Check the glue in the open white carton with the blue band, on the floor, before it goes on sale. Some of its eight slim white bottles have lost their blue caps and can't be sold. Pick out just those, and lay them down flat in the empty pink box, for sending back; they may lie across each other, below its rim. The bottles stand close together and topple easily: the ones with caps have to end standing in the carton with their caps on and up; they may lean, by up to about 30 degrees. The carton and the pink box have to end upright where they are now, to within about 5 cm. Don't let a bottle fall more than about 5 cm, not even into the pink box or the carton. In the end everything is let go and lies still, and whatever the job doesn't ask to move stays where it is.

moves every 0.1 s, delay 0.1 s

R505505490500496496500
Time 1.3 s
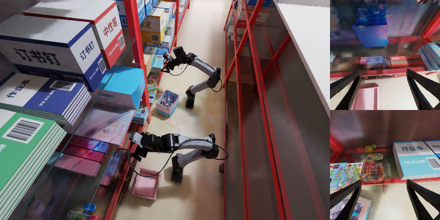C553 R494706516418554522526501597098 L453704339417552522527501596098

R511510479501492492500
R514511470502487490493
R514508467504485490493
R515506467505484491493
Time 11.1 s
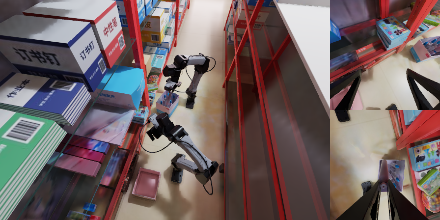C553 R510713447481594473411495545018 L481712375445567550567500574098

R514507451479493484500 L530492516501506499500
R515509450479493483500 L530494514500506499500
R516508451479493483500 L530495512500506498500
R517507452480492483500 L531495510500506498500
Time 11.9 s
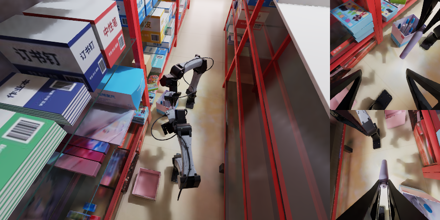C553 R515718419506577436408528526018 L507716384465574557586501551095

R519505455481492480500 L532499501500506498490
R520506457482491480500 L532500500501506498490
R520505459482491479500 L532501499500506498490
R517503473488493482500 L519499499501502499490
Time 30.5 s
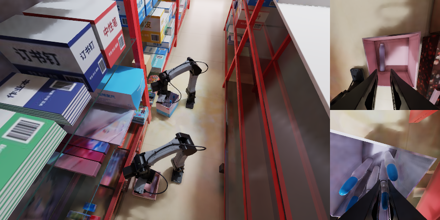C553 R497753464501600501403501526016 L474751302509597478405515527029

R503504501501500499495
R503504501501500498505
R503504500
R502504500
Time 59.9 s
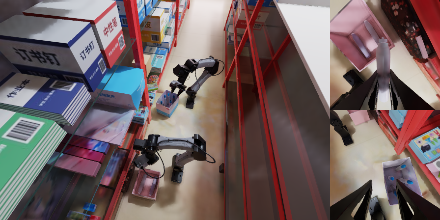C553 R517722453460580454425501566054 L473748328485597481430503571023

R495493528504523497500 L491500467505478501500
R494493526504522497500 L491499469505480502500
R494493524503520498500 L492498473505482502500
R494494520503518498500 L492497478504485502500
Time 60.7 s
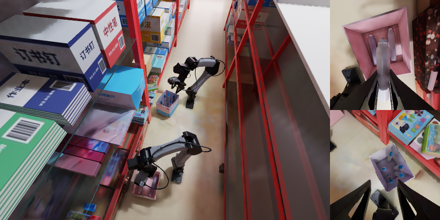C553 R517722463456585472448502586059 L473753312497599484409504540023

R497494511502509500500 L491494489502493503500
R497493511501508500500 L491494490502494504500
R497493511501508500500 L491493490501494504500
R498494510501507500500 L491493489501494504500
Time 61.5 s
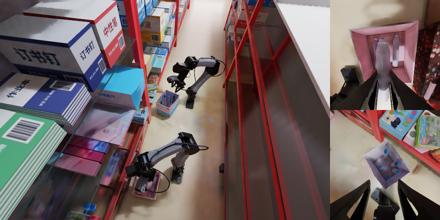C553 R516723466457587478457502590060 L473754306501599485405505529023

R498494505501503501500 L491491497500499504500
R499494505501503502500 L491491497500500504500
R499495504 L491492497500500504500
R499497503 L494494498501500503500
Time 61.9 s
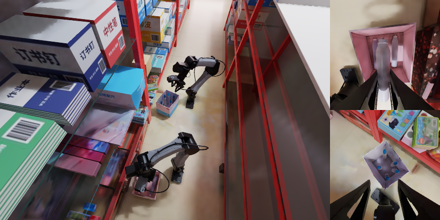C553 R516722467456587479459501591060 L472753306499599485404504529023

R500497502 L497497499
L498498499
hold
hold
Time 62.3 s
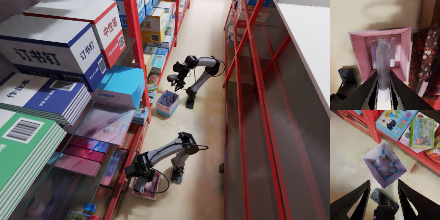C553 R516721468455587480460500592060 L471752306497599486404501528023

hold
hold
L504513501500500498500
L509525501501500497500
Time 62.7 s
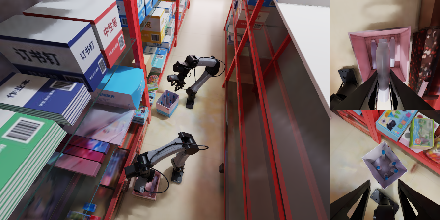C553 R516721468455587480460500592060 L470752305496599486404501528023

L511539502501500496500
L515547504502500494500
L513548505502500495500
L513548505502500495500
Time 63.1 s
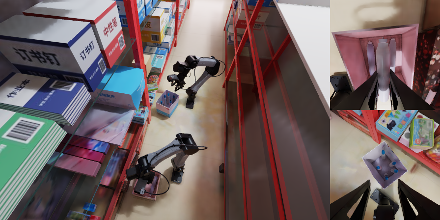C553 R516721468455587480460500592060 L470762305495599485404500528023

L512544504501500495500
L511541504501500496500
L511529504501500496500
L513519505501500496500
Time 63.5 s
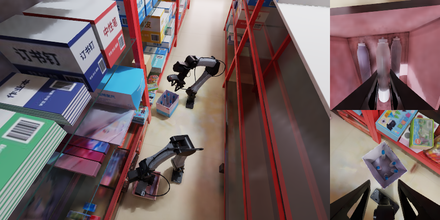C553 R516721468455587480460500592060 L469774305495599485404500528023

L512511504501500496514
L511509504501500496506
L511509504501500496500
L511509504501500496500
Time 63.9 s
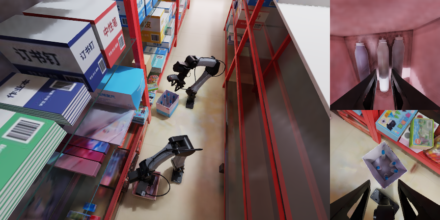C553 R516721468455587480460500592060 L470776305496599486404500528029

L510507504501500497500
L506504502
L503502501
L495492498499500503500
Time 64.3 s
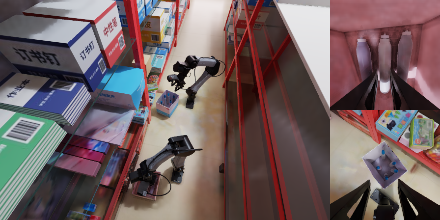C553 R516721468455587480460500592060 L472778306499599487404502528029

L489483495497500505500
L486466494497500506500
L483449493496500508500
L481437492496500509500
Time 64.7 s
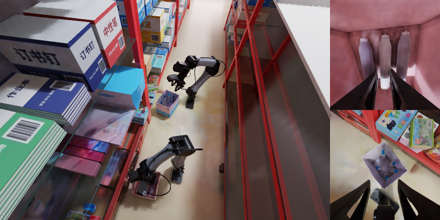C553 R516721468455587480460500592060 L472772305498599487404502528029

L484433493496500508500
L487433495497500507500
L488433495497500507500
L489452496497500507500
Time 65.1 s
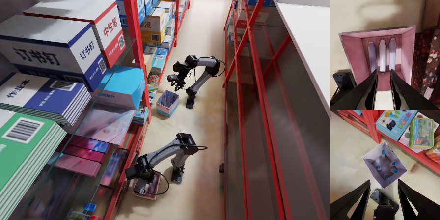C553 R516721468455587480460500592060 L470755305497599486404501528029

L490472496497500506500
L495486498498500504500
L496488498498500503500
L496488498498500503500
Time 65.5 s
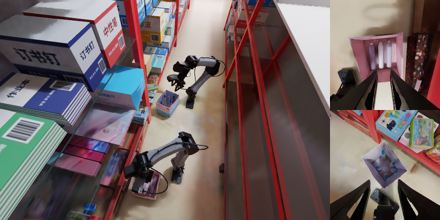C553 R516721468455587480460500592060 L468749304494599485404498528029

L496488498498500503500
L496490498498500503500
L498493499
L500496500
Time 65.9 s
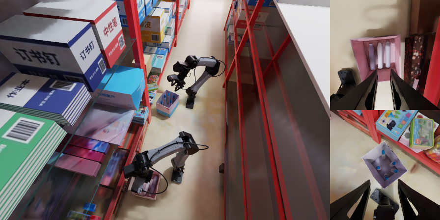C553 R516721468455587480460500592060 L467747304492598484404497529029

L500498500
hold
hold
hold
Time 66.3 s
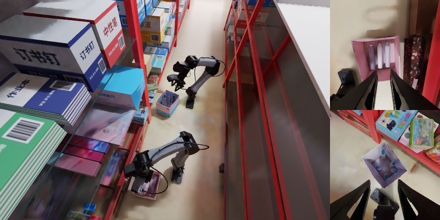C553 R516721468455587480460500592060 L467746304491598483404496528029

hold
hold
hold
hold
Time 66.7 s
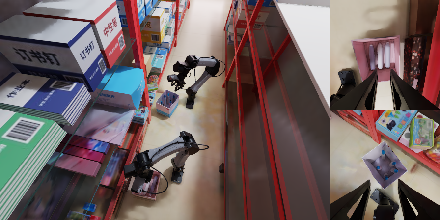C553 R516721468455587480460500592060 L467746303491598483404496528029

hold
hold
hold
hold
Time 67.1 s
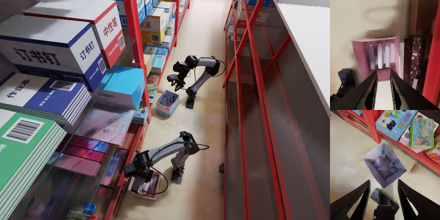C553 R516721468455587480460500592060 L467746303491598483404496528029

hold
hold
hold
hold
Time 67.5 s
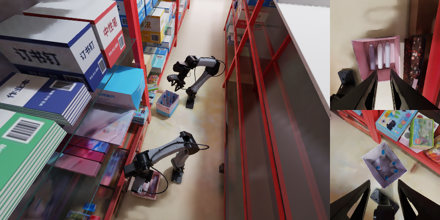C553 R516721468455587480460500592060 L467746303491598483404496528029

done
